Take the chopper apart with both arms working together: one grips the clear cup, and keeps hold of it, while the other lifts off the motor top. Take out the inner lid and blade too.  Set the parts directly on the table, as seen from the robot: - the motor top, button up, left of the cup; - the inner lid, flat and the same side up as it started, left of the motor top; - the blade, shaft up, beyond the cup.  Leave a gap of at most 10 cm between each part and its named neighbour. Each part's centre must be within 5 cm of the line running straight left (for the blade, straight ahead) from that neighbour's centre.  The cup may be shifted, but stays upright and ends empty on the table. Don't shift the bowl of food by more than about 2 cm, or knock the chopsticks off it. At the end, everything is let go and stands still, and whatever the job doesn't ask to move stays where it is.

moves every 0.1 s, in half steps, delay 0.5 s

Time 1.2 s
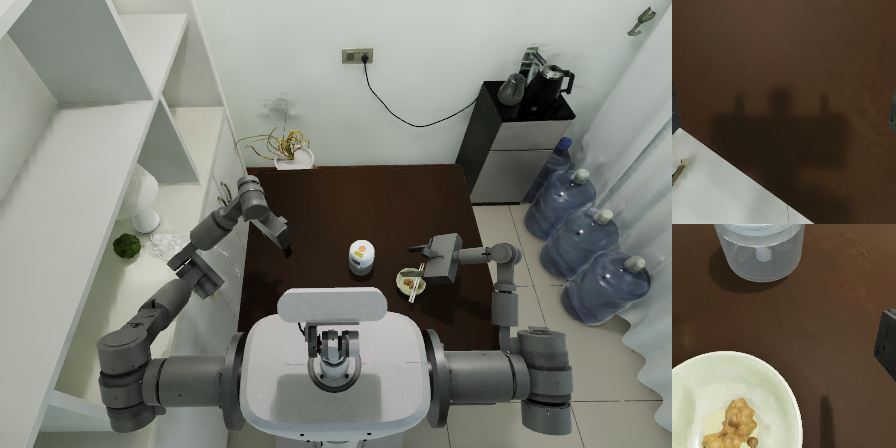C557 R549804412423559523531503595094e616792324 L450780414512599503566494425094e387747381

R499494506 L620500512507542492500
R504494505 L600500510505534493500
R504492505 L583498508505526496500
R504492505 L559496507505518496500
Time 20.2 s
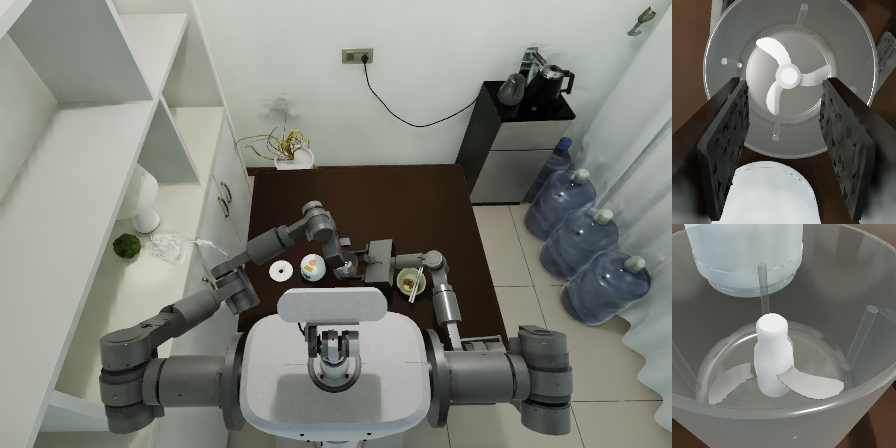C557 R498819415410541514516501599088e585794328 L497806415525597504519500402030e415755375

L512538498
L511538501
L508534501e514522482
L507526499e514520482
L507524499
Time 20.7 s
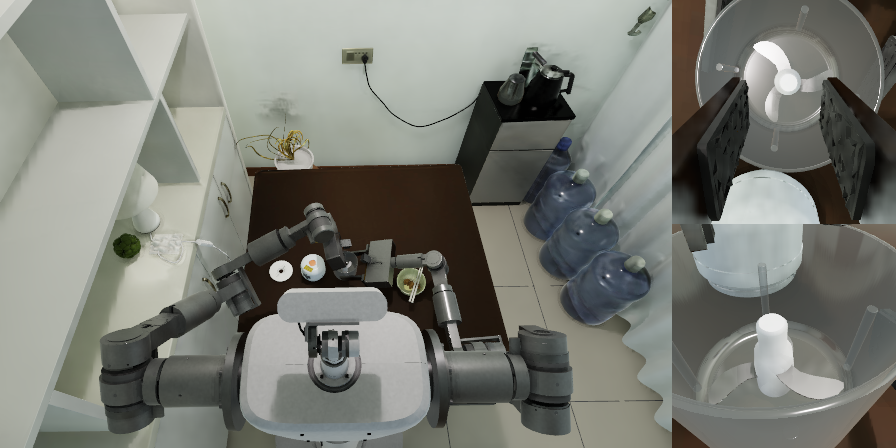C557 R498819415410541514516501599088e585794328 L498809415525597505519500402030e415756374

L503512500502502499495
L502502499502502499495
L503500500500500500492
L498500501500500500492
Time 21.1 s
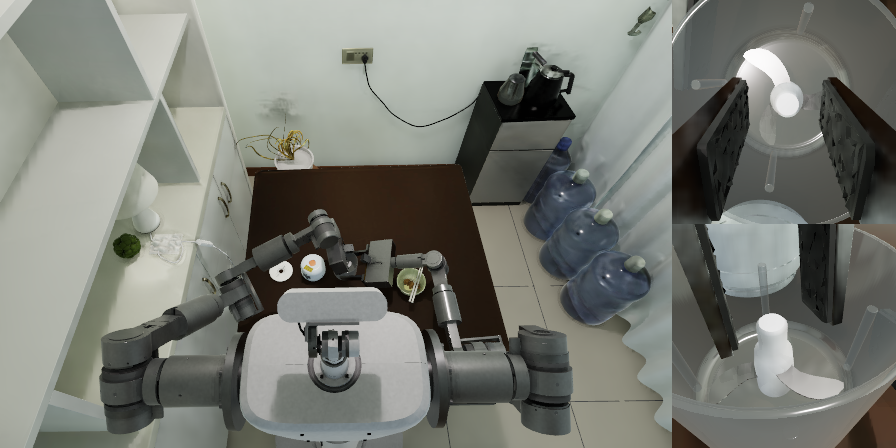C557 R498819415410541514516501599088e585794328 L501817415524597504518500402030e417759371

L500500500500500500492
L500500500500500500492
L500500500500500500493
L500500500500500500494
